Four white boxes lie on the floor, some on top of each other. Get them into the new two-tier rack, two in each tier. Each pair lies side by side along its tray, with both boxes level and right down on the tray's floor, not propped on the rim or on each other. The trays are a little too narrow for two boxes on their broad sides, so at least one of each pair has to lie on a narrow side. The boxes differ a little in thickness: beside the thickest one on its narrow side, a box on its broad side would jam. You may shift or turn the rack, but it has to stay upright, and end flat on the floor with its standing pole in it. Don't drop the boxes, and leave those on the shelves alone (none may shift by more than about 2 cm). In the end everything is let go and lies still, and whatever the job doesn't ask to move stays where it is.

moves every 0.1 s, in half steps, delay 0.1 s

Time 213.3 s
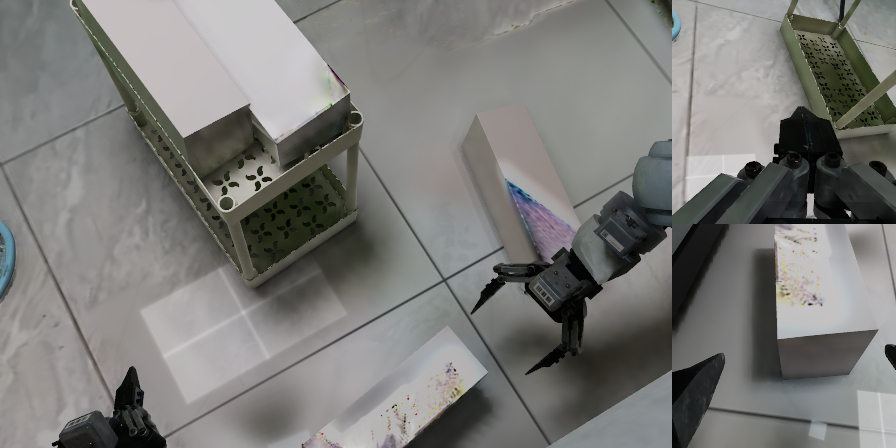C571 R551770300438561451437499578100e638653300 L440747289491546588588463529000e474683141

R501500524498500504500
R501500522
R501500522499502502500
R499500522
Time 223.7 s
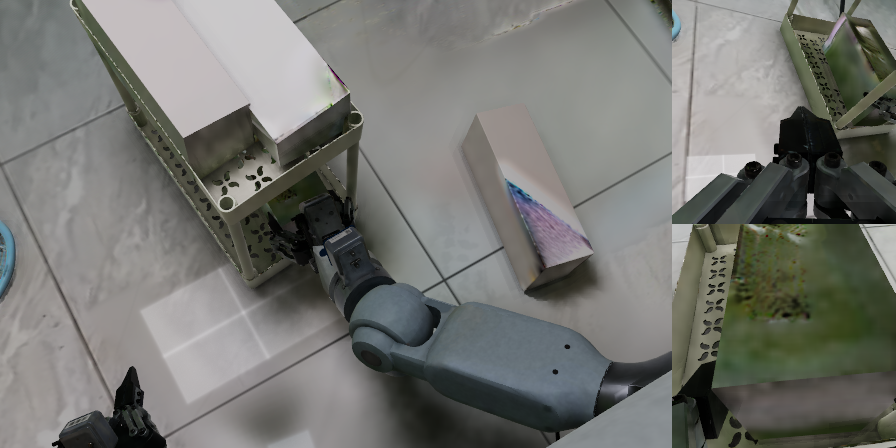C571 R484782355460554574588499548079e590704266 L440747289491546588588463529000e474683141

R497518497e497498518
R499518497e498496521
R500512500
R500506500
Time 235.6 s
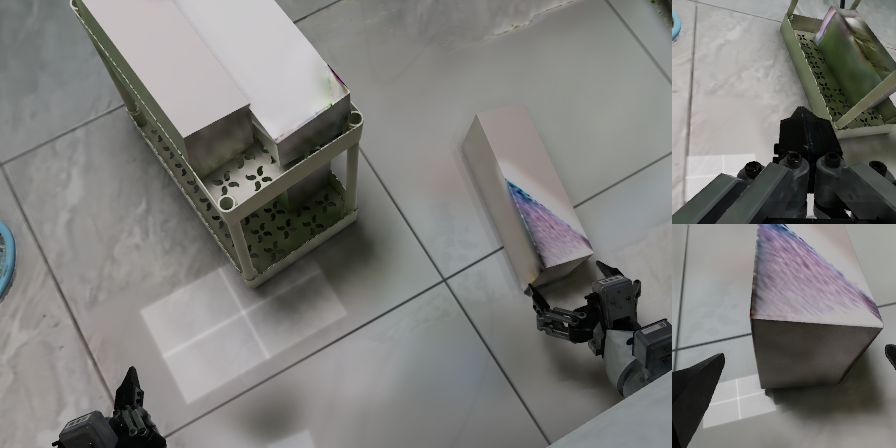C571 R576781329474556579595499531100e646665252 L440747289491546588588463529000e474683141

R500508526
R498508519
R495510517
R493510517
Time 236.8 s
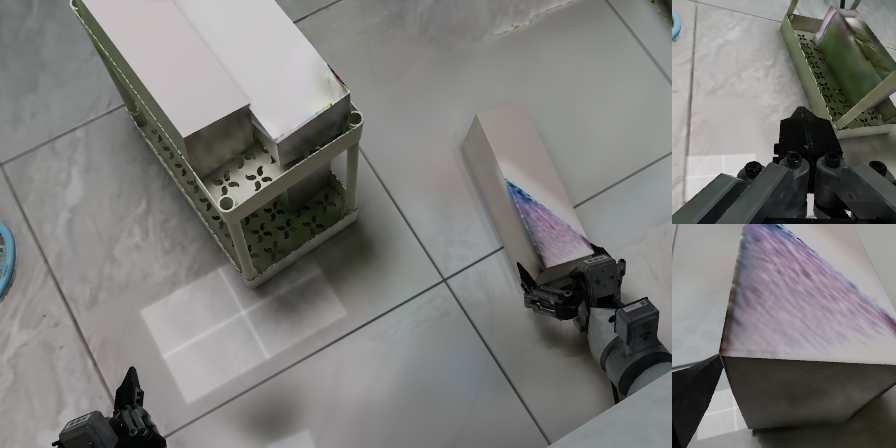C571 R575786338474554580595498532100e641673250 L440747289491546588588463529000e474683141

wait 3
R500502500500500500460
R500500500500500500460
R500500500500500500460
R500500500500500500460
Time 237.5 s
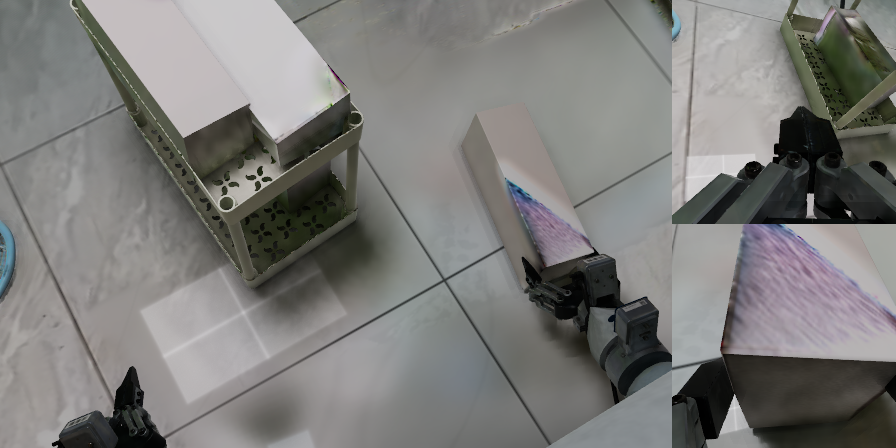C571 R575786338474554580595498532079e641673251 L440747289491546588588463529000e474683141

R500500500500500500460
R500500500500500500460
R493462491498498499490
R487424484496494500490
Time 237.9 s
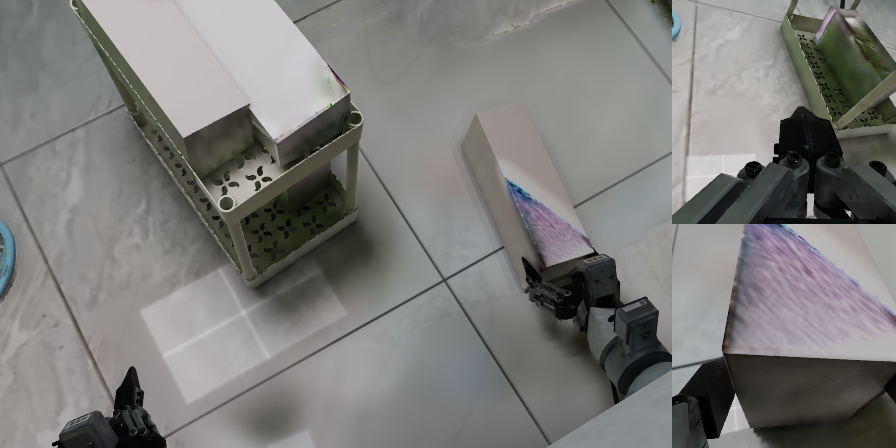C571 R575784337475555579595498532078e643670252 L440747289491546588588463529000e474683141

R467424471493486501490
R451444462490482502490
R449458452486480503490
R449462452488480503490
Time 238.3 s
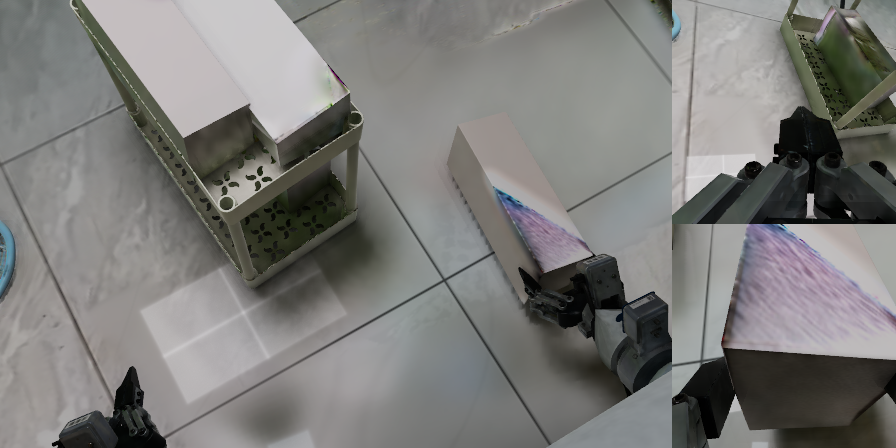C571 R568774328466562571591501542078e650660255 L440747289491546588588463529000e474683141

R446464453492480503490e515468511
R443468450490480502490e511474509
R464476472495488502490
R461476479503488503490
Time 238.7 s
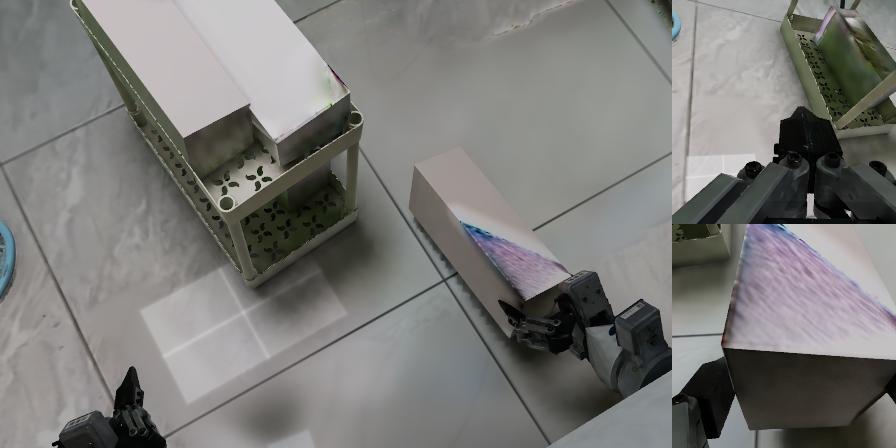C571 R559769319457566561585505553078e652654258 L440747289491546588588463529000e474683141

R450478470505484504490
R440480452500480504490
R457484473501488503490
R455486478507488505490
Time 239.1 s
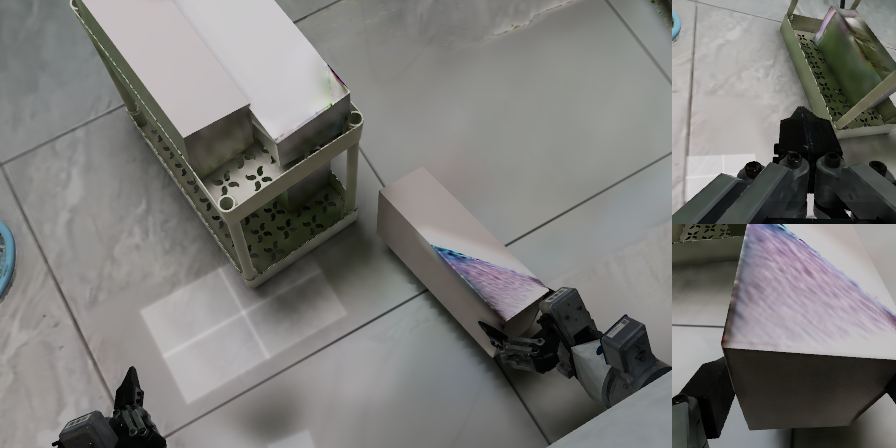C571 R551767311450565557578505562078e652655258 L440747289491546588588463529000e474683141

R443488471513484506490
R439492461512482507490
R460494476508490506490
R467494486509492504490e491518481
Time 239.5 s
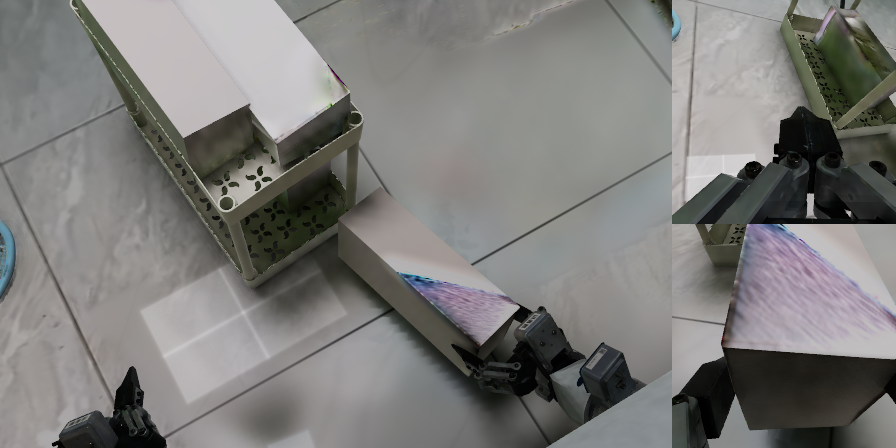C571 R541766305442560556571502571078e650658256 L440747289491546588588463529000e474683141

R466492488509492504490
R468492484507492505490
R474494489507494505490
R477492492505494504490
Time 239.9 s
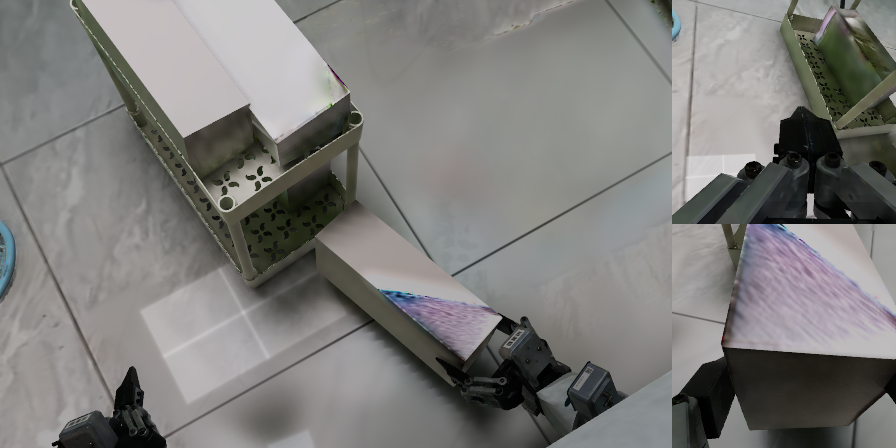C571 R536766302438556555566500575078e649661253 L440747289491546588588463529000e474683141

R479494493506496502490
R482492497506496502490
R483494495
R485494496503496503490
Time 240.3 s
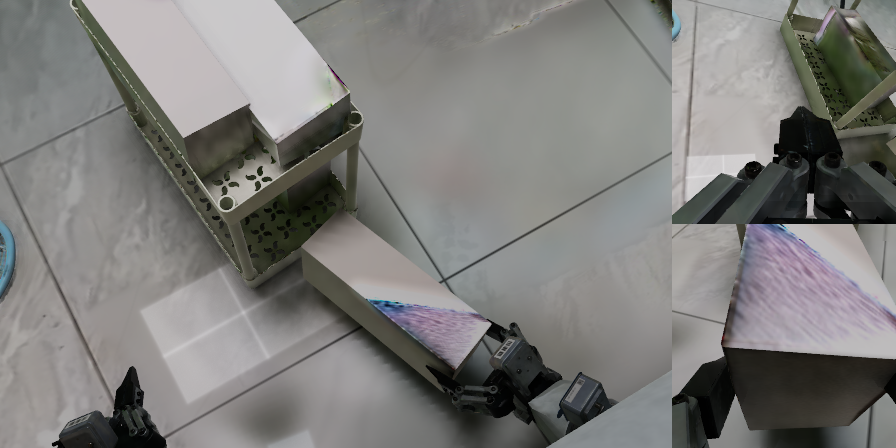C571 R533766300436554554564499577078e648663252 L440747289491546588588463529000e474683141

R483492495505496504490
R487492499
R492494503
R495494507
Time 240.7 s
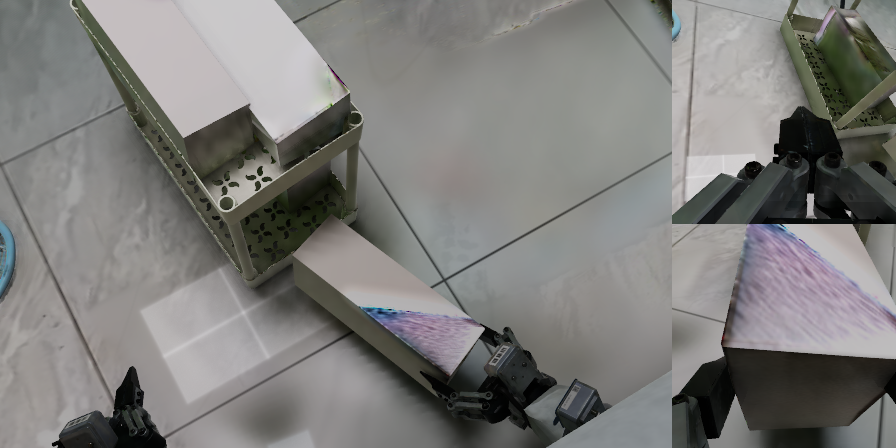C571 R532766298435553554563498578078e647664252 L440747289491546588588463529000e474683141

R496492505
R494492504
R494492504
R496494505
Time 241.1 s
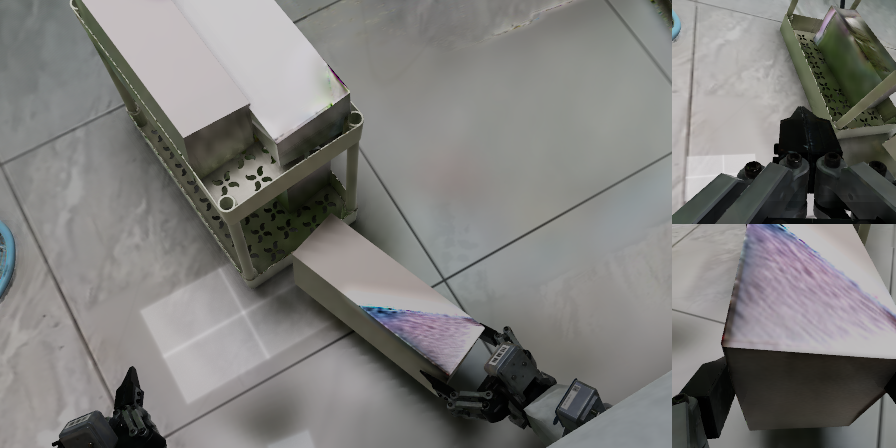C571 R531765299435553554563498578078e647664252 L440747289491546588588463529000e474683141

R497494503
R497496503
R499498502
hold
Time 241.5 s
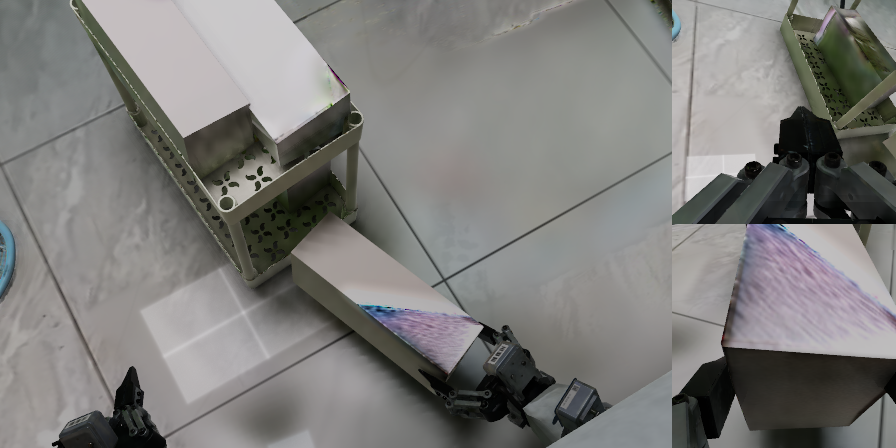C571 R531765299434552554563498578078e647665252 L440747289491546588588463529000e474683141

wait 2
R477502518
R454504537501502503490
R440502548504504506490
R461506531
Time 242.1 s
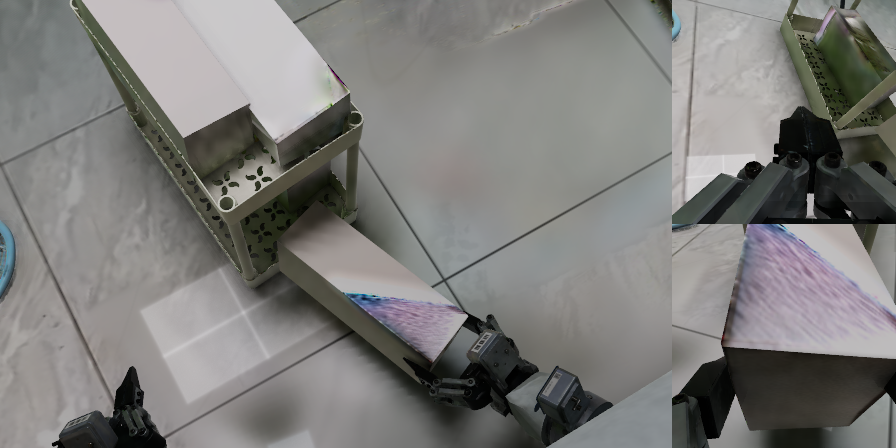C571 R523765305434550556564499577078e644670252 L440747289491546588588463529000e474683141

R461508529
R455510535
R441504546
R460502533
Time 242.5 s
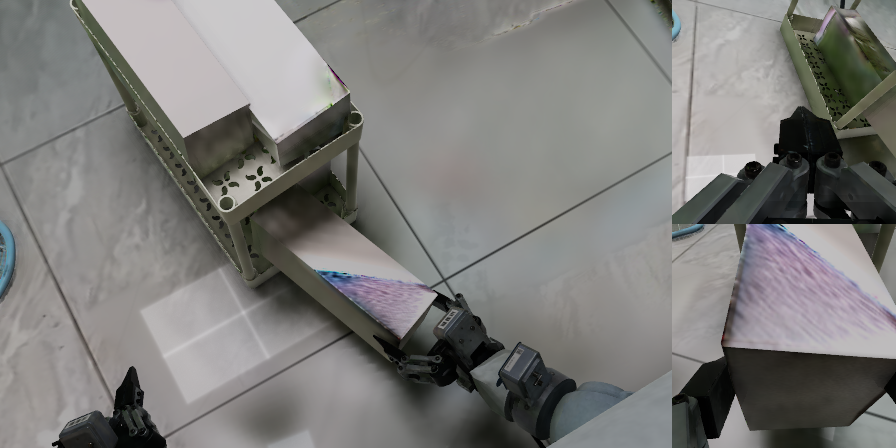C571 R514766312434550556564498577078e638677252 L440747289491546588588463529000e474683141

R461504531
R455510535
R442504545e451544503
R461502531e466530498
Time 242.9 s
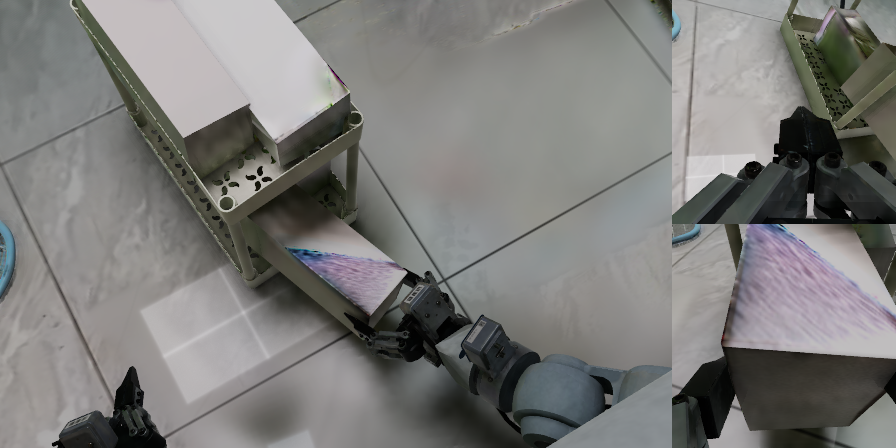C571 R505767319434550556564499577078e631684254 L440747289491546588588463529000e474683141

R465504535500504500490
R458510543
R447504547500504500490
R447506547500504500490
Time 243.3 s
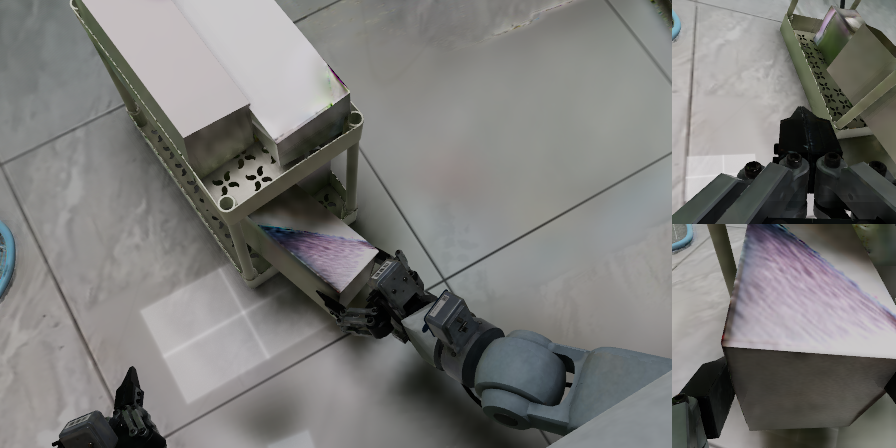C571 R496767328435550558566498575078e622691256 L440747289491546588588463529000e474683141

R445508546500506500490
R455506539
R455506539500506500490
R452512545498506499490
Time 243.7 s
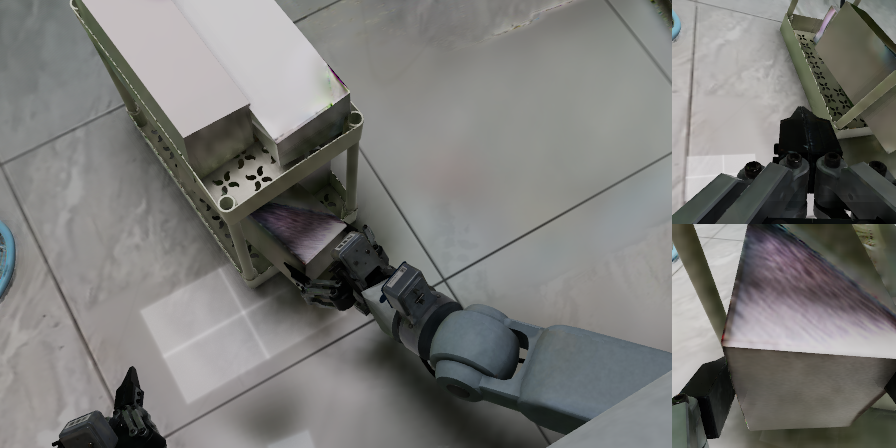C571 R487768336438550560569498572078e612697259 L440747289491546588588463529000e474683141

R462508534
R463508536500506500490
R458514543499508497490e437524510
R462506532
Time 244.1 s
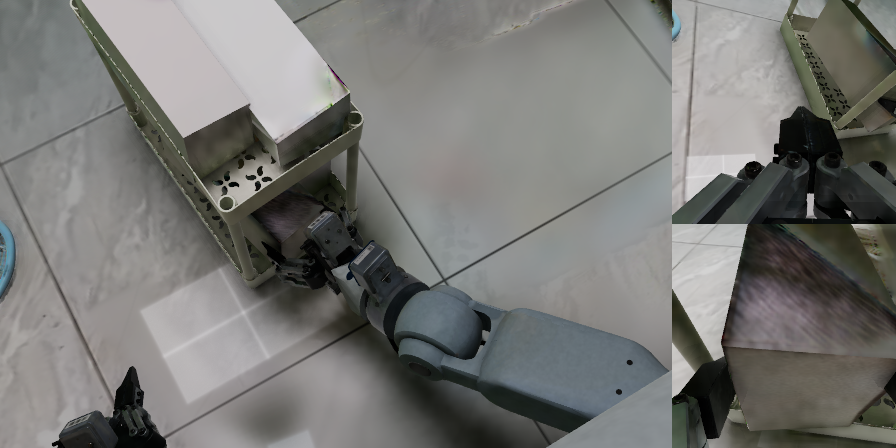C571 R478770344440550562572499570078e602701261 L440747289491546588588463529000e474683141

R487520520500508500490
R501542509500512500490
R500552500498508499490
R500546500e485502515
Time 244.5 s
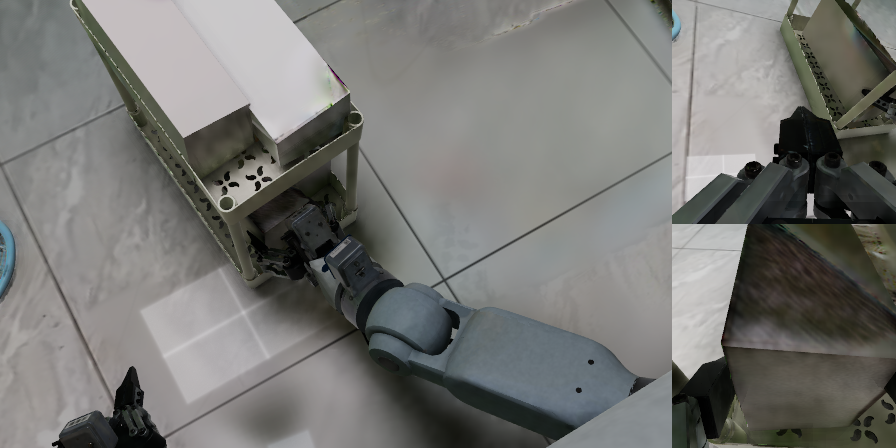C571 R476776347444550566576499565078e595703261 L440747289491546588588463529000e474683141

R500538500e492500523
R499522497
R501518498
R500518500
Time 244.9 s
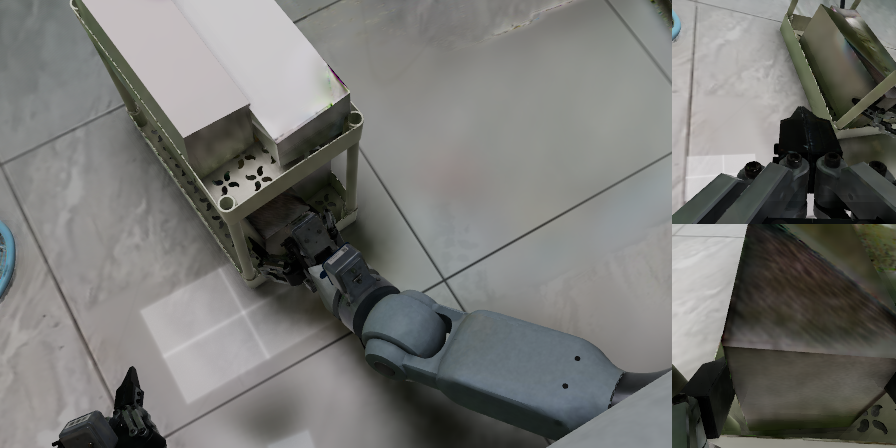C571 R476781347444550566576499565078e593704263 L440747289491546588588463529000e474683141

R498520499
R499518497
R499518497e498498519
R499518497e499498523
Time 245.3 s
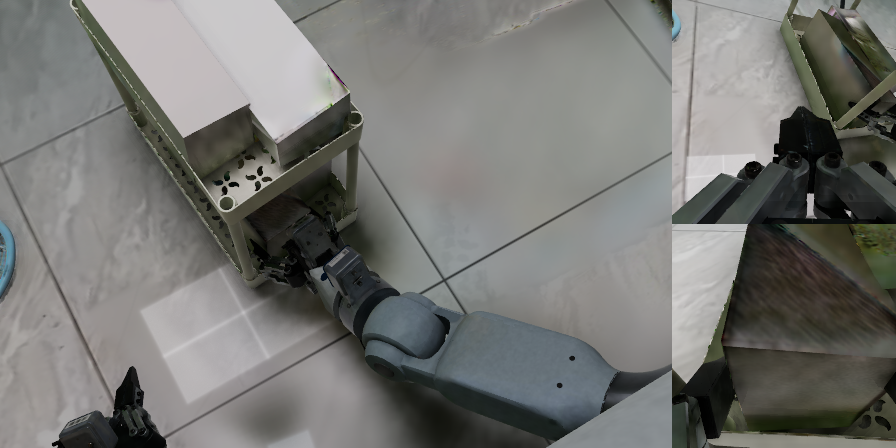C571 R476784347444550566576500565078e592704264 L440747289491546588588463529000e474683141

R498516499
R500510500
R502508496
R502506496
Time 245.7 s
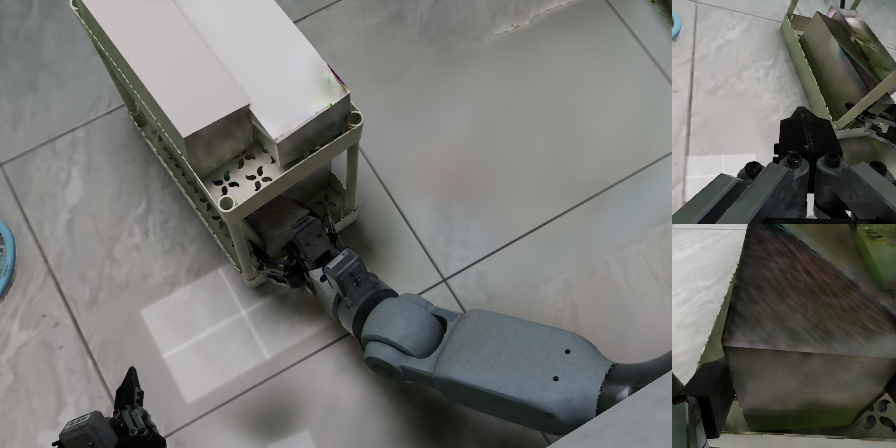C571 R476785347444550566576499565078e591704266 L440747289491546588588463529000e474683141

R502506496
R502506496
R502506496
R502506496
R502506496
R502504496
R502504496
R502504496
R502504496
R502502496
R501502498
hold
R501502498500500500514
R502502501500500500508
R519498480500500500507
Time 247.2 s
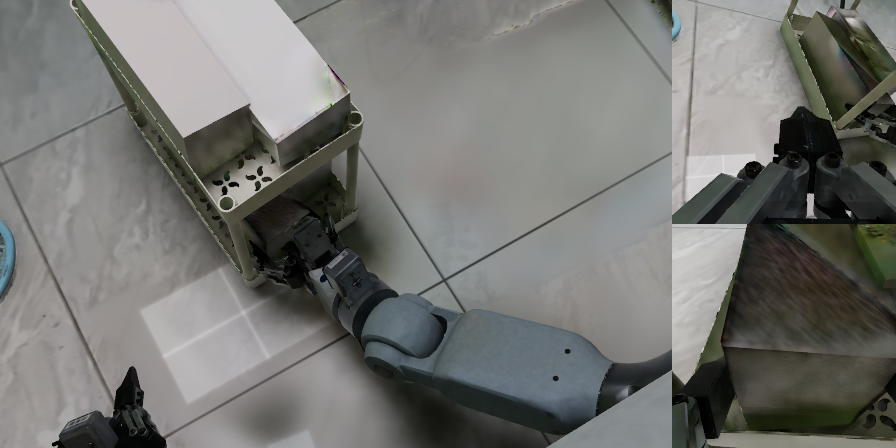C571 R476786347444550566576499565085e593703265 L440747289491546588588463529000e474683141

R535492463
R545484450
R544472449
R528476471
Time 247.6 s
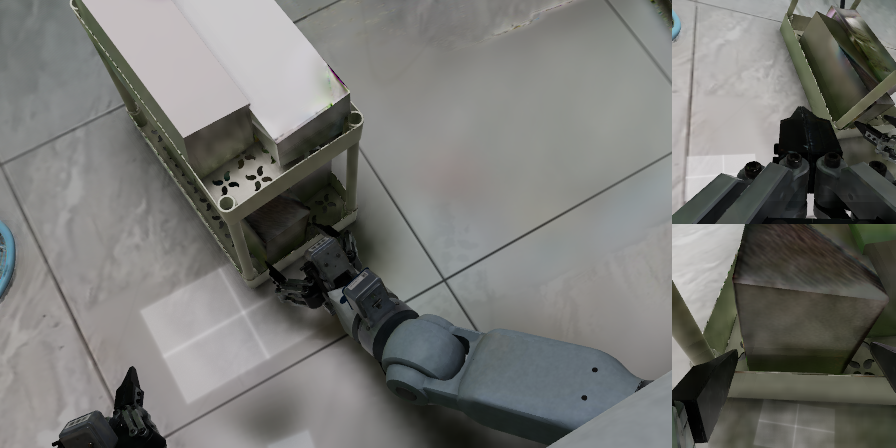C571 R485784338444551566576499565086e601701261 L440747289491546588588463529000e474683141

R528456471
R538430462
R547416451
R546412452
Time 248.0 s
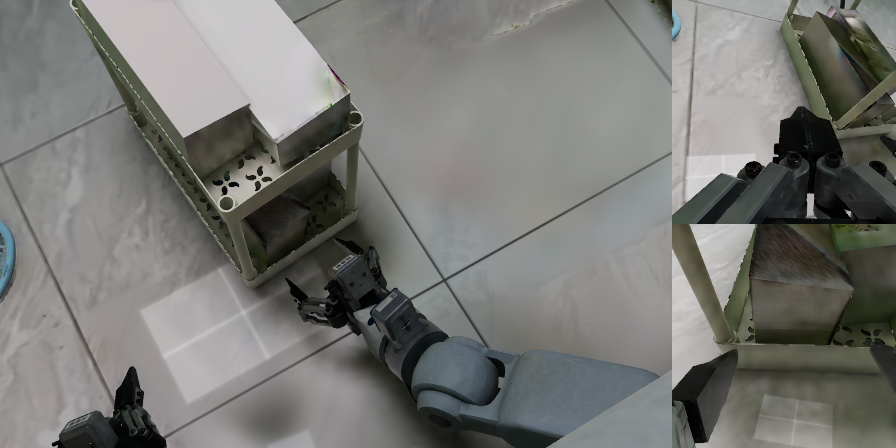C571 R493774329444551566576498565086e612697257 L440747289491546588588463529000e474683141

R525442476
R506474496
R501490509
R502492510
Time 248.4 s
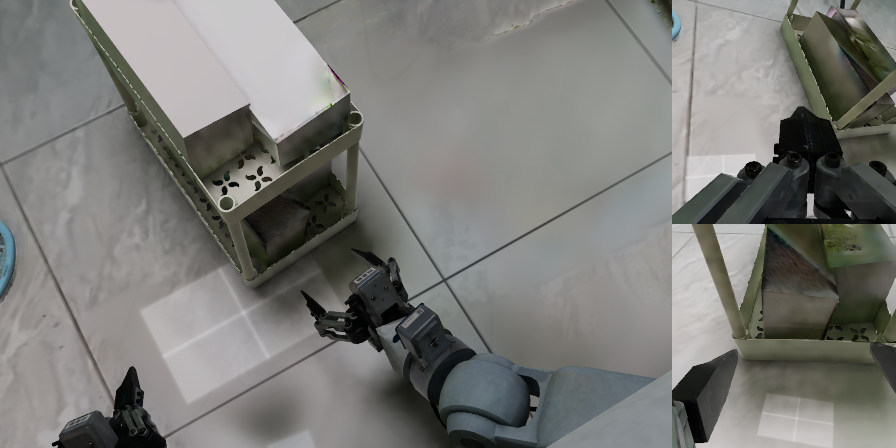C571 R496768325444551565575499566086e619693254 L440747289491546588588463529000e474683141

R502494510
R501494509
R501496507
R500496504
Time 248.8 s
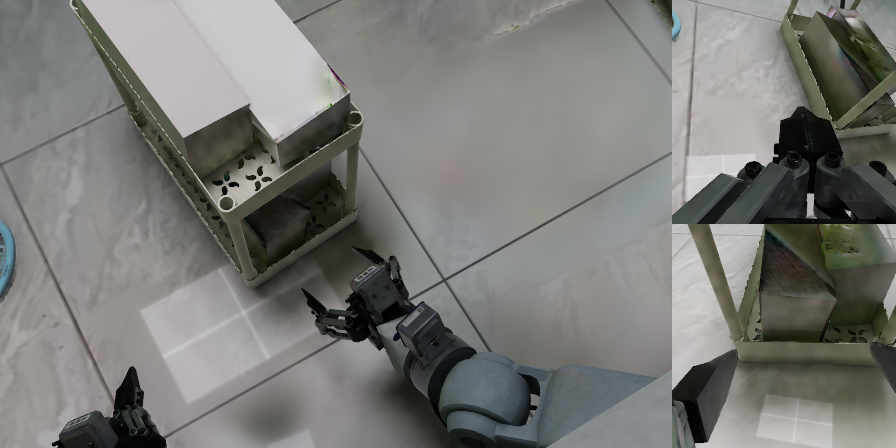C571 R496767326444550566576499565086e619693254 L440747289491546588588463529000e474683141

R499496502
hold
hold
hold
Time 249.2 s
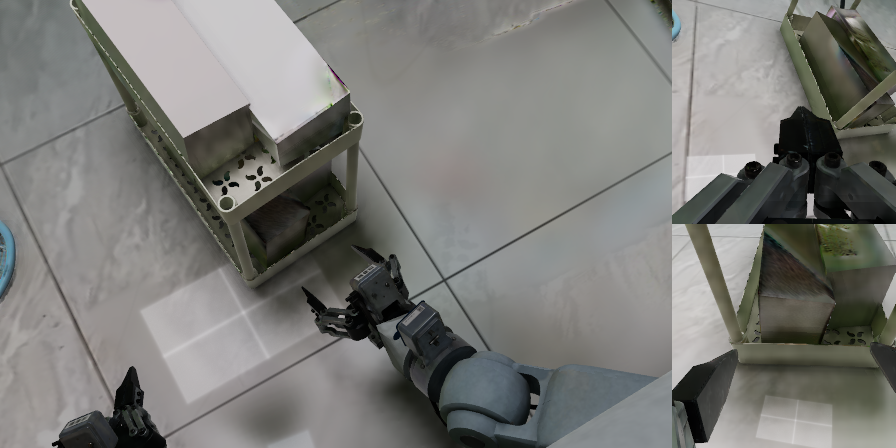C571 R496767326444550566576499565086e619693254 L440747289491546588588463529000e474683141

L500500500500500500540
L500500500500500500540
L500500500500500500540
L500500500500500500540
L500500500500500500540
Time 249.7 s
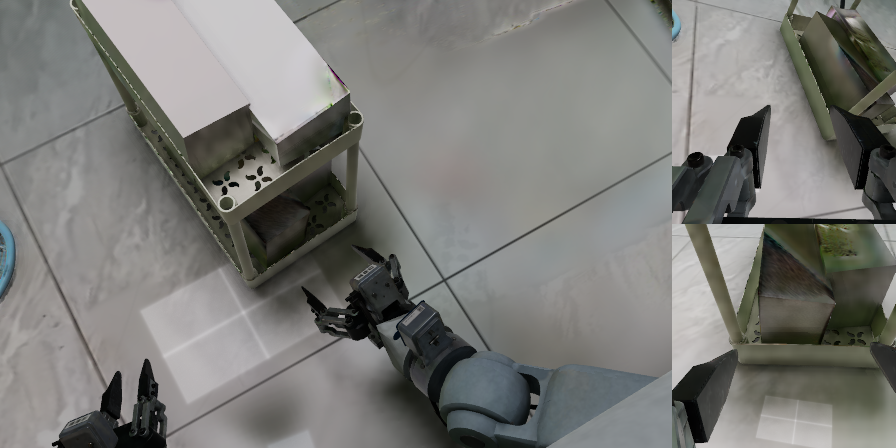C571 R496767326444550566576499565086e619693254 L440747289491546588588463529051e474683141

L500500500500500500539
L500500500500500500524
L500500500500500500511
hold
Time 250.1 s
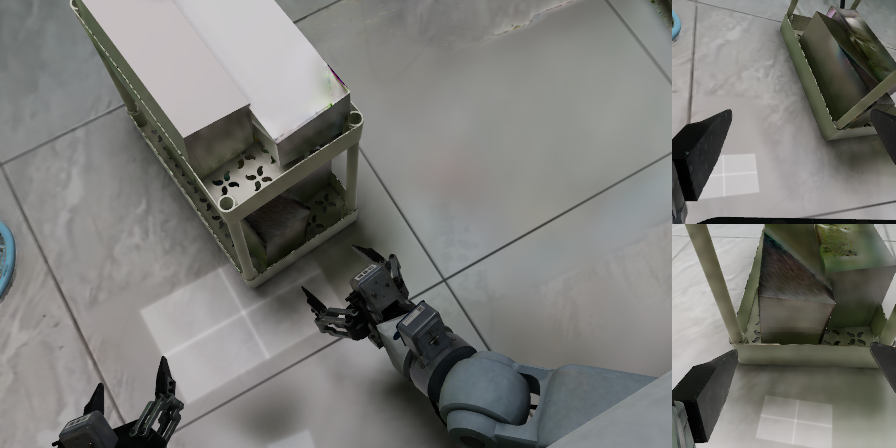C571 R496767326444550566576499565086e619693254 L440747289491546588588463529090e474683141

hold
hold
hold
hold
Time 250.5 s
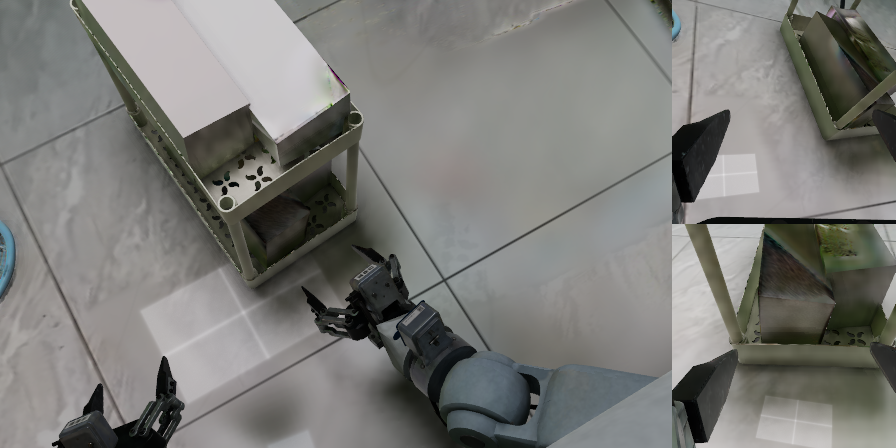C571 R496767326444550566576499565086e619693254 L440747289491546588588463529090e474683141

hold
hold
hold
hold
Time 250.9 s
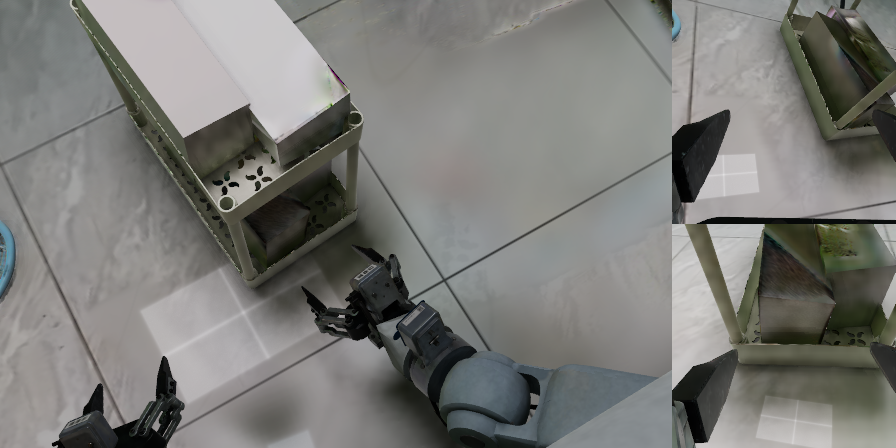C571 R496767326444550566576499565086e619693254 L440747289491546588588463529090e474683141

hold
hold
hold
hold
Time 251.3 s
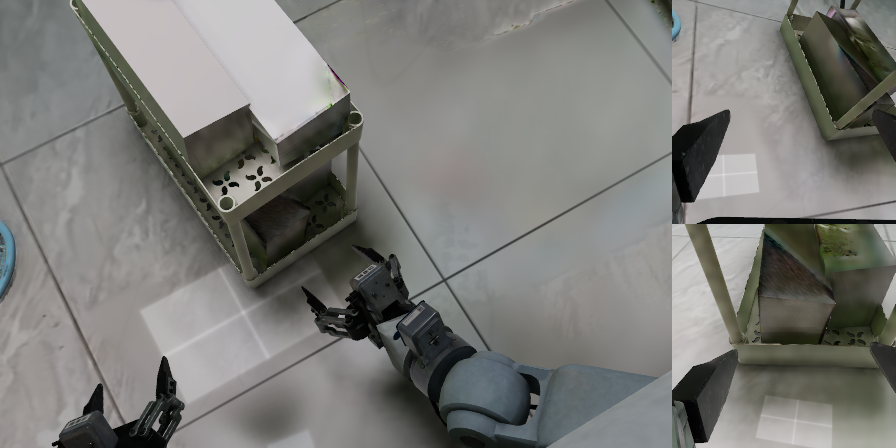C571 R496767326444550566576499565086e619693254 L440747289491546588588463529090e474683141

done
